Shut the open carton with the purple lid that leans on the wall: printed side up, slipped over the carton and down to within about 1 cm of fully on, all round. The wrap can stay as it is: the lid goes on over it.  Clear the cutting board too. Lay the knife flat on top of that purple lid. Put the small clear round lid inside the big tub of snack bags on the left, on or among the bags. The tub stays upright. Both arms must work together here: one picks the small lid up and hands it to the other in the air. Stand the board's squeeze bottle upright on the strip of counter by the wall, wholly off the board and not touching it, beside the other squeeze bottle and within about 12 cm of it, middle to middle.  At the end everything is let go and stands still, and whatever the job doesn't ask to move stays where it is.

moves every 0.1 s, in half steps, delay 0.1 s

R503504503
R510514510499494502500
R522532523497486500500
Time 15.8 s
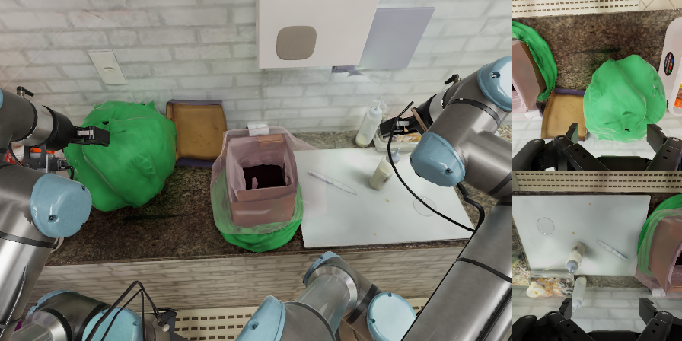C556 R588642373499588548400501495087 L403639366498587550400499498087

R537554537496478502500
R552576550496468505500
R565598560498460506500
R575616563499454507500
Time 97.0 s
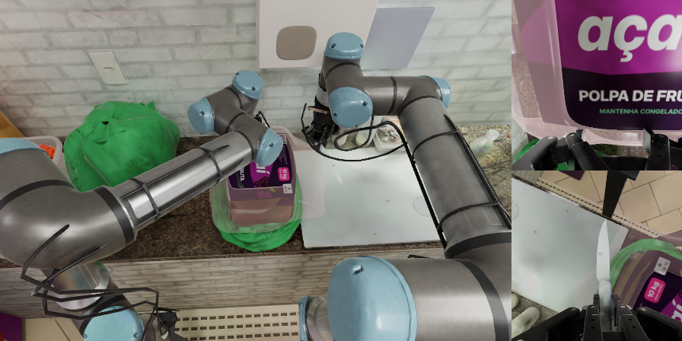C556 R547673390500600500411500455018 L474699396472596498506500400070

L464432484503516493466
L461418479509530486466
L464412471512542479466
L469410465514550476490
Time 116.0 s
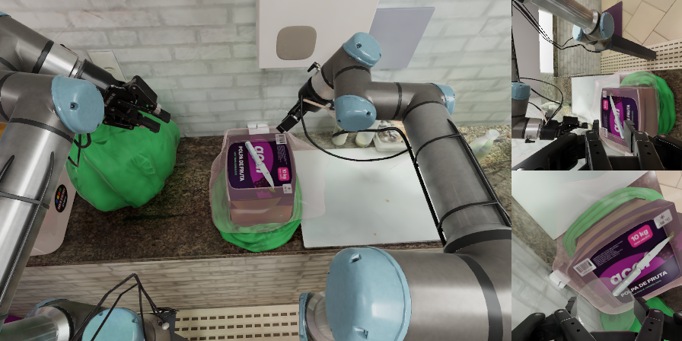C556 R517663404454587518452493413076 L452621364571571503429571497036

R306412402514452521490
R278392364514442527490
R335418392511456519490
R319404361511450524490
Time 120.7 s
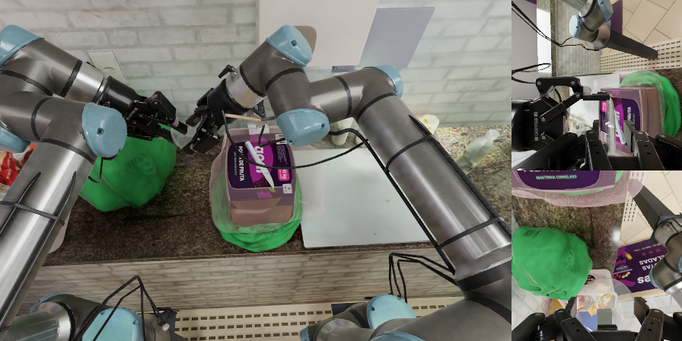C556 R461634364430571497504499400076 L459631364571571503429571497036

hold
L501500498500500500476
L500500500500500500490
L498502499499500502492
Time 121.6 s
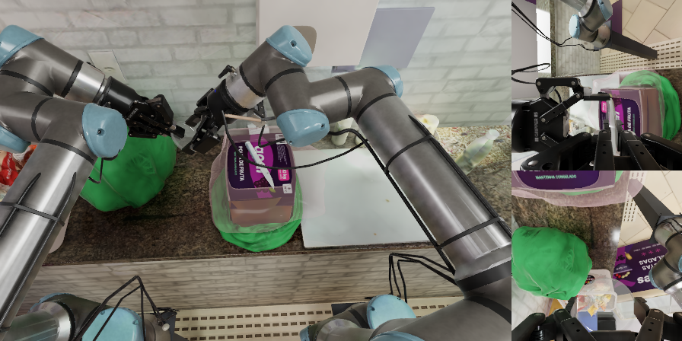C556 R461634364430571497504499400076 L459631364570571503429571497009

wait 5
R502500501502500501514
R502500501502500501512
R502500501502500501512
R502498501500500500512
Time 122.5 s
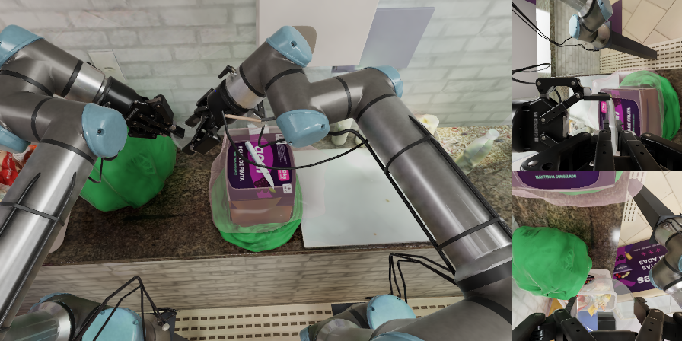C556 R461634364429571497504499400076 L459631364570571503429570497009

R502498501500500500511
hold
hold
hold
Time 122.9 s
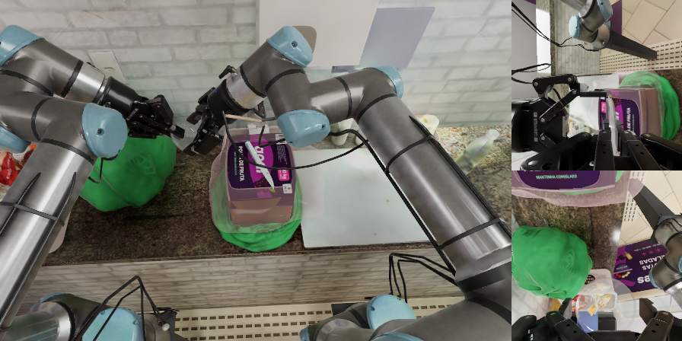C556 R461634364429571497504500400088 L459631364570571503429570497009

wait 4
R532468502
R563432502
R593400503
R613376504
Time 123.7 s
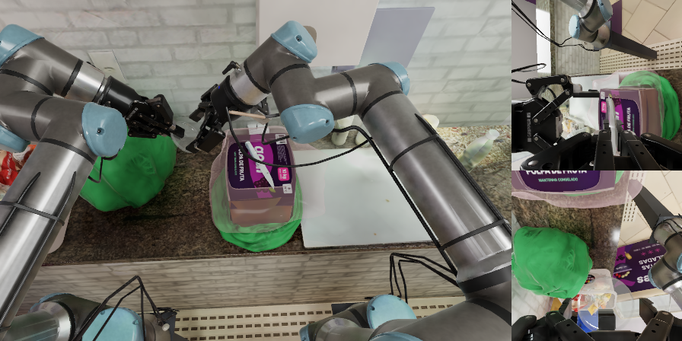C556 R464631365429571497504499400088 L459631364570571503429570497009

R591400502
R565428499
R538458497
R520480498
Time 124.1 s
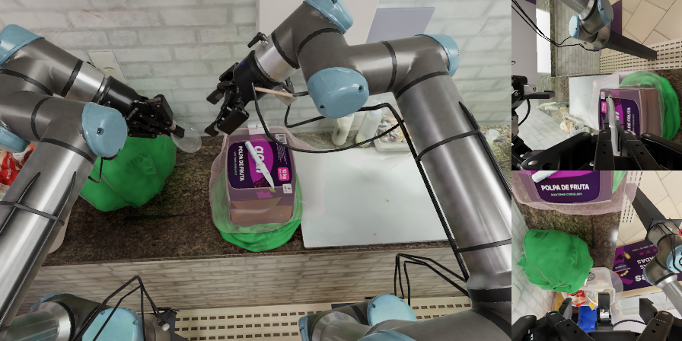C556 R475619365429571497504499400088 L459631364570571503429570497009

R510490498
R504496498
hold
hold
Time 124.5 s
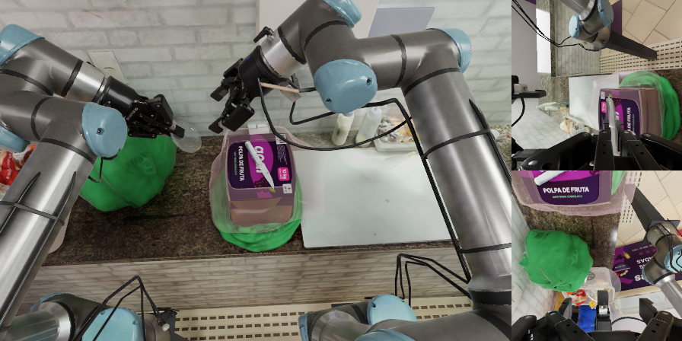C556 R477617365429571497504499400088 L459631364570571503429570497009

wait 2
L492504507500496500492
L471512523500486500492
L437524547500472500492
L391540571500454500492
L339556591500436500492
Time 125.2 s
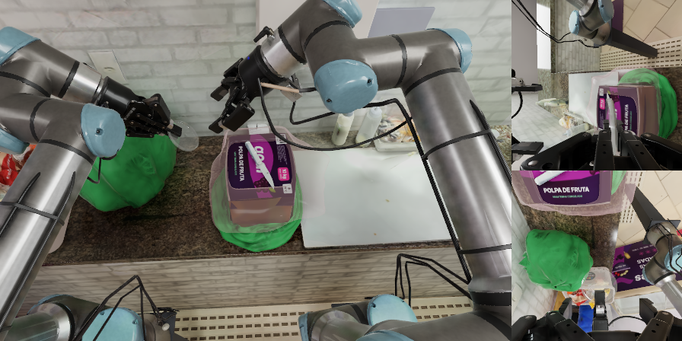C556 R477617365429571497504500400088 L455632366570571506429570494009

L285572601500420500492
L318560579500434500492
L280568572503424500492
L243574557503412500492
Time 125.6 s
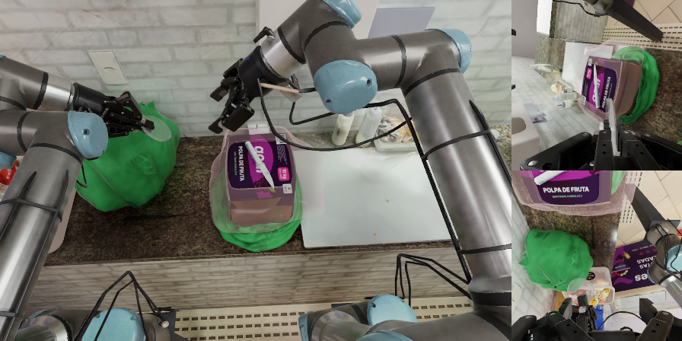C556 R477617365429571497504500400088 L435639378566571526434571475009

L288560539503428500492
L246568521503416497492
L215574493503406497492
L267560486503424497492
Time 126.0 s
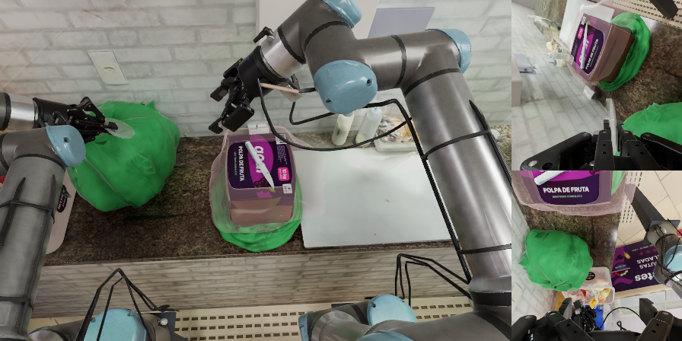C556 R477617365429571497504500400088 L407647383554570546446571456009

L237568460503414497492
L307550462503436497492
L278556434505426497492
L261560404505418497492
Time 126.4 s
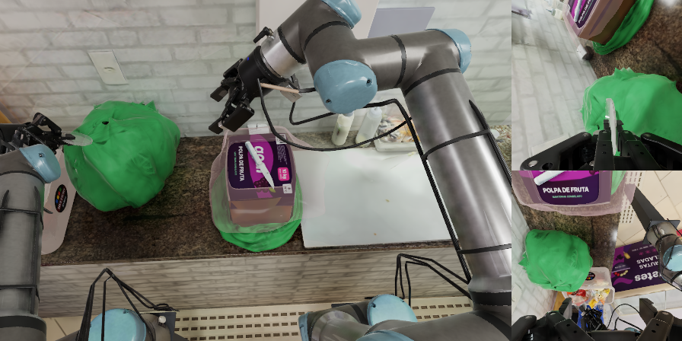C556 R477617365429571497504500400088 L377655380536569563464572441009

L308548417505434497492
L298552393505428497492
L308550378507428498492
L318548368507430498492
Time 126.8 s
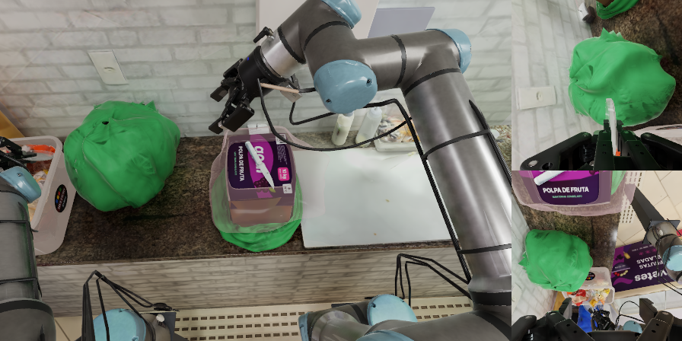C556 R477617365429571497504500400088 L352661370517567572484574435009

L340542373507436498492
L381532396504450498492
L421522429504466498492
L456512456501480498492
